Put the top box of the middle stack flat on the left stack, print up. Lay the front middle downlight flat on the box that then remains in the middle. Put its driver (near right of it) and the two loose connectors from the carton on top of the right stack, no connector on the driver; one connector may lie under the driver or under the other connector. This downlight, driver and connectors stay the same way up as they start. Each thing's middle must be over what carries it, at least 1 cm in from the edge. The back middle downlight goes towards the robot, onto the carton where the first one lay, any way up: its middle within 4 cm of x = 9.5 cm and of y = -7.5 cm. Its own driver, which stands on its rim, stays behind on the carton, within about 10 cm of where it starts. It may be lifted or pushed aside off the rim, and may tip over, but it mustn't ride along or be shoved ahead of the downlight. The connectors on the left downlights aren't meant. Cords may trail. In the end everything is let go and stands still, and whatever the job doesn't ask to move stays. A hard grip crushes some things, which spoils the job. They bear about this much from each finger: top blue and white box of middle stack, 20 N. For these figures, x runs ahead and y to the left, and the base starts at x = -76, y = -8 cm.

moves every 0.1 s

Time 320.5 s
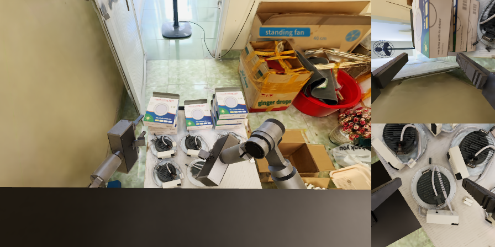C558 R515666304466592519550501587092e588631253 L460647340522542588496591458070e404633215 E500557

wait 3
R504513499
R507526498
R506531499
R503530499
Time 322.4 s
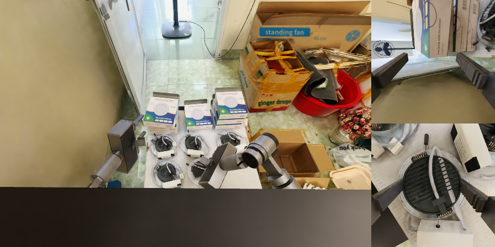C558 R517682305466592520550500587075e594633247 L460647340522542588496591458070e404633215 E500557

R499491501
R498483501
R498469502
R499456504
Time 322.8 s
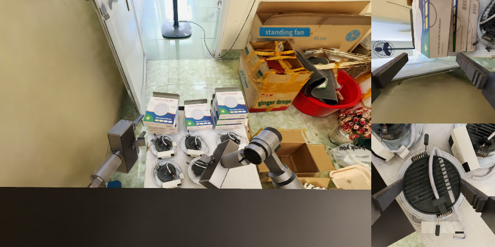C558 R517673304466592519550500587075e591632250 L460647340522542588496591458070e404633215 E500557

R498463526500508500490
R498474546500516500490
R498486557501520500490
R497495560501520500490
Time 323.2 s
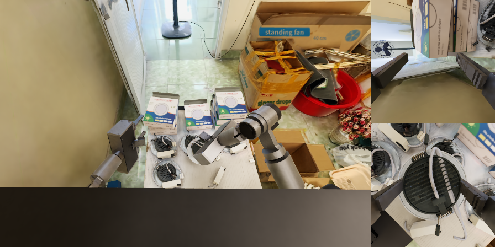C558 R516664324472592527569500573075e582627262 L460647340522542588496591458070e404633215 E500557

R498499561500520500490
R498498562500520501490
R497498561501520500490
R497498561501521500490
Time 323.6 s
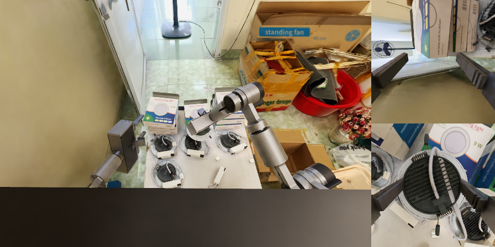C558 R516665350481592534588500548075e573618274 L460647340522542588496591458070e404633215 E500557

R497499560501520500490
R498500560501520500490
R498510540500513500490
R498519520500505500490
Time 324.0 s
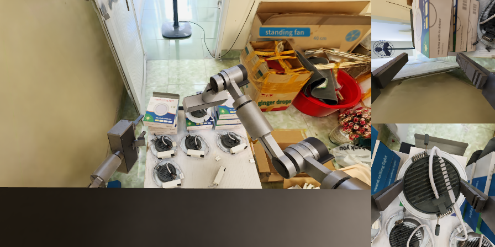C558 R516666370489591539596500527075e566607285 L460647340522542588496591458070e404633215 E500557

R499518507
R499512502
R499505501
hold
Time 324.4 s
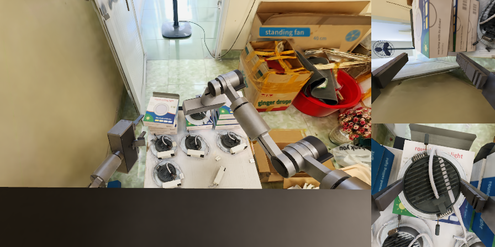C558 R515672371490592538597500526075e565606285 L460647340522542588496591458070e404633215 E500557

hold
hold
R500500500500500500518
R500500500500500500518
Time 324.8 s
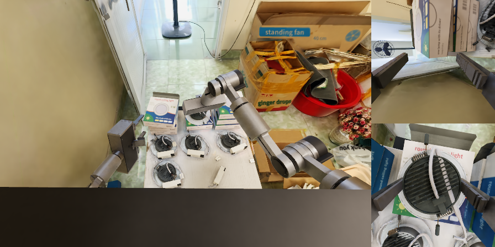C558 R515672371490592538597500526084e565606285 L460647340522542588496591458070e404633215 E500557

R500500499500500500514
hold
hold
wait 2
R500484500
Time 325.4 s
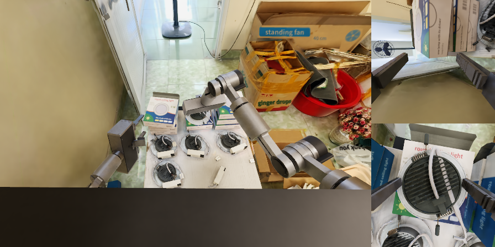C558 R515672371490592538597500526092e565606285 L460647340522542588496591458070e404633215 E500557

R500469500
R506472479499494500500
R512482456498487499500
R516497442497484498500
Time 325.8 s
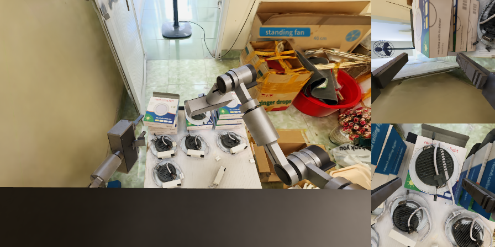C558 R518661359486592535593500537092e570612280 L460647340522542588496591458070e404633215 E500557

R517505438497482498500
R518509435497482498500
R518508436497482498500
R518508436497482497500
